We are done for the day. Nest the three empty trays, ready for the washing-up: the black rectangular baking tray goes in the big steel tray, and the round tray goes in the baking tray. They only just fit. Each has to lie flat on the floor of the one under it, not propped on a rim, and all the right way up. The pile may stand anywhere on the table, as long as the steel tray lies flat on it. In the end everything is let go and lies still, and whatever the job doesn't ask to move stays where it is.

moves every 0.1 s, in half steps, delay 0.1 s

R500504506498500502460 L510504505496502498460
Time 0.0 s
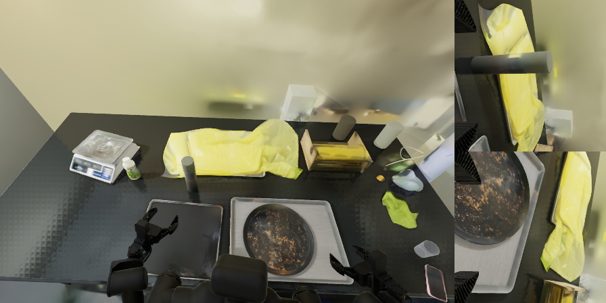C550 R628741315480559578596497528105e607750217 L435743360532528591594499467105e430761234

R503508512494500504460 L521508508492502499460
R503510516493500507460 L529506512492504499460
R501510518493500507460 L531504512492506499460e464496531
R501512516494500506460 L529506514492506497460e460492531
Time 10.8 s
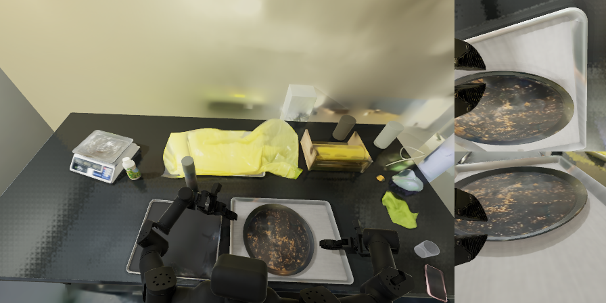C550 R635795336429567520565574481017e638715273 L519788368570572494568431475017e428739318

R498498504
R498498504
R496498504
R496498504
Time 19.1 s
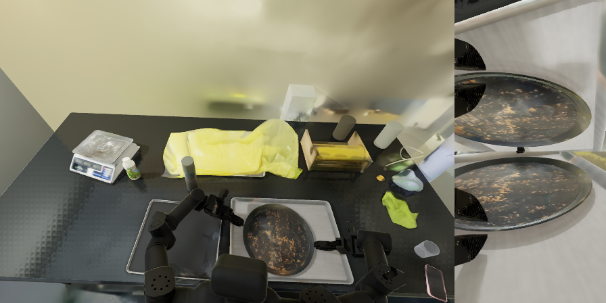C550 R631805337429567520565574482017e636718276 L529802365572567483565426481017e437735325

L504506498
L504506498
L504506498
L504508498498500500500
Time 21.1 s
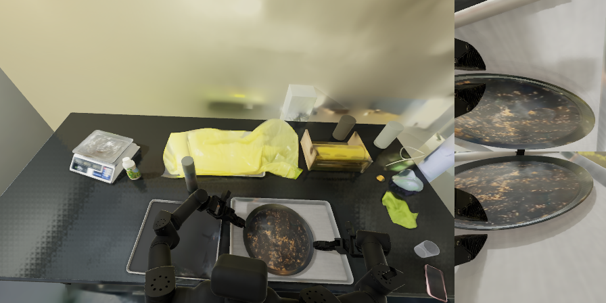C550 R630806337429567520565574482017e636719276 L532805364572567481564426482017e442735326

R496504502 L504508496
R494506502 L504508496
R496504500 L504506498
R496504500 L504504498
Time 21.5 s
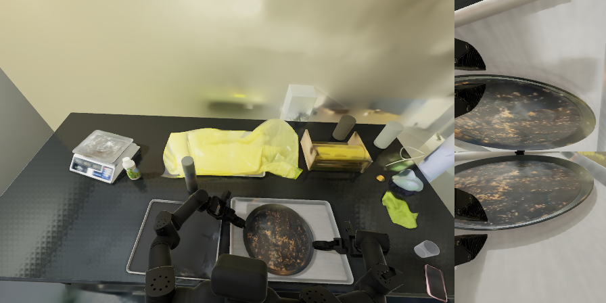C550 R629807338429567520565574482017e636719276 L533806364572567481564426482017e442735326

R496504502 L502506498
R496504502 L504506498
R494504502 L504506498
R496504500 L504506498
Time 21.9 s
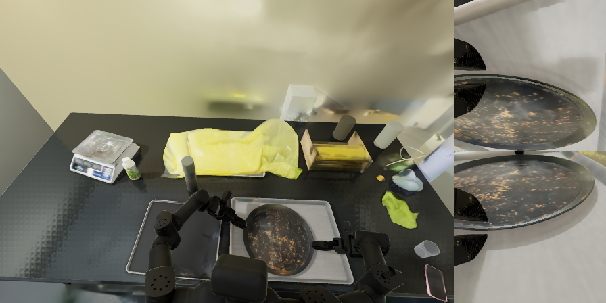C550 R629807338429567520565574482017e635720276 L534807364572567481564426482017e443735326

R496504500 L502506498
R500500500 L500500500
hold
hold
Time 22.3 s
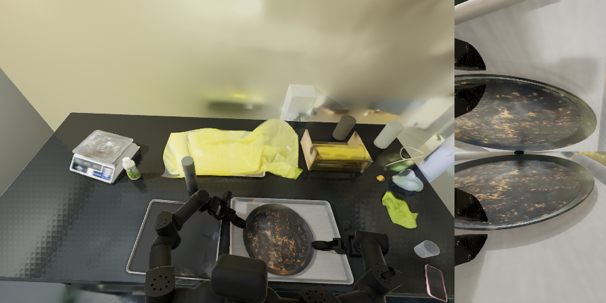C550 R629807338429567520565574482017e635720276 L534807364572567481564426482017e443735326

hold
R496500502 L502500500
R494500500 L506500498
R492500503 L508498497
R494500500 L508498497
R496500500 L508498497
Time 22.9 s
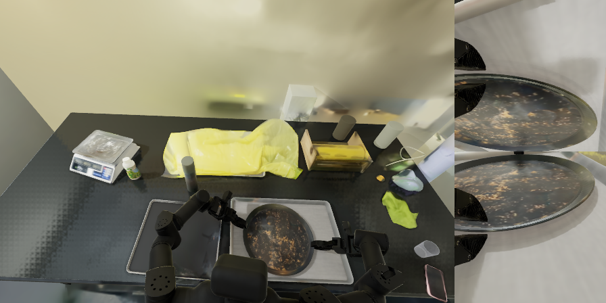C550 R628807338429567520565574482017e636720276 L534807364572567481565426482017e443735326

R496498500 L508498497
R496498500 L508498499
R496498500 L508498499
L504498500
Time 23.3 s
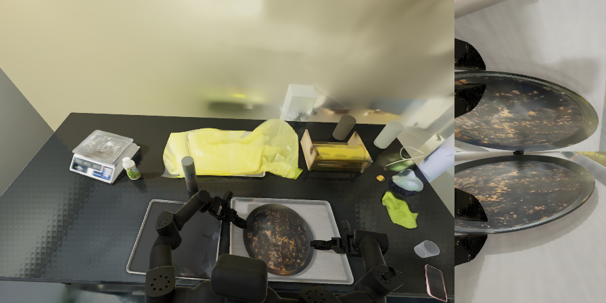C550 R627807338429567520565574482017e636720275 L535807363571567481565426482017e444735326

hold
hold
hold
hold
R498502500500500500484 L502500500500500498484
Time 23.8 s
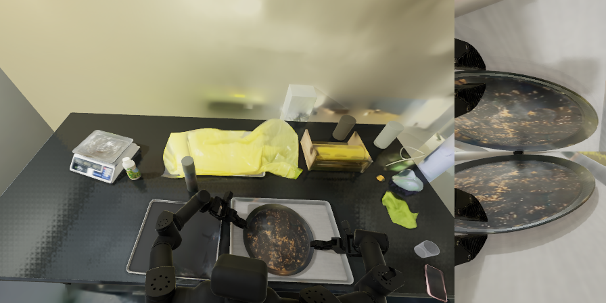C550 R627807338429568520565574482017e636720275 L535807363571567481565426482017e444736326

R500504500500500500484 L500502500500500498484
R498500502502500502490 L502500500500500498490
R498502504 L504500498
R498500502 L504500496
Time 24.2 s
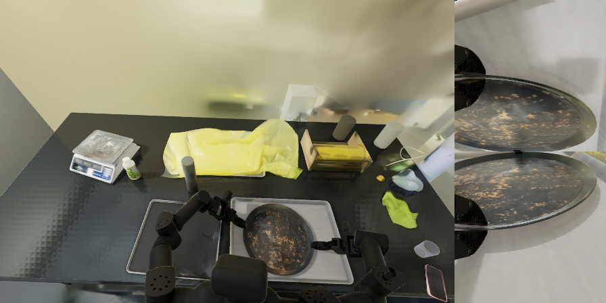C550 R628808338429568520565574482005e636719275 L535808364572567482565426482005e443736326

L504500496
L504500494
L504500494
L504498496
L504498496
L504498496
L504498496
R492458503 L498458494
R488418503 L492416495
R483432509 L488430497500500496496
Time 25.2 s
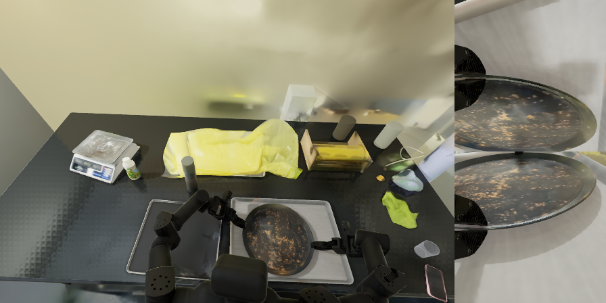C550 R627803337429568520565573481005e637718274 L533803363571568481566427482005e441735326

R475472512502496500497 L482470499502496496496
R466494507500494502497 L474492496
R469494509 L476490496
R468492507 L478486498500498498497
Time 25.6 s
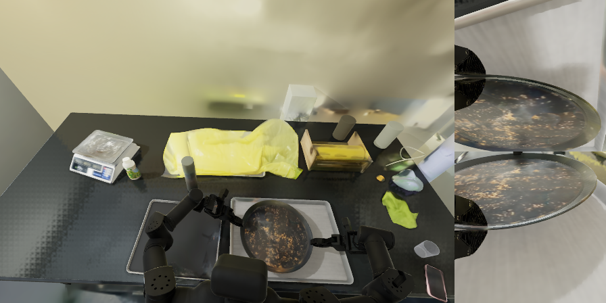C550 R623797339429568519565573482004e639714271 L528798363571568482566426483004e434735324

R468490505500496502497 L478486496
R468490505 L478488496500496498497
R468492507502496500497 L476488498
R478494506 L490490499
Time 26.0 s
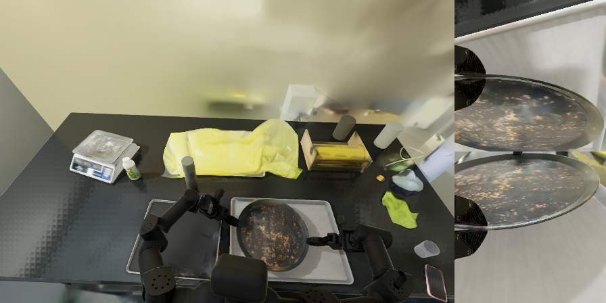C550 R617796339429568518566573483004e639714270 L523797362571568484566427484005e428735322

R480496506 L490490499
R472496506500496502497 L482492497500498496497
R466496507e500492506 L476492496
R466498507e500490506 L474494496500496498497
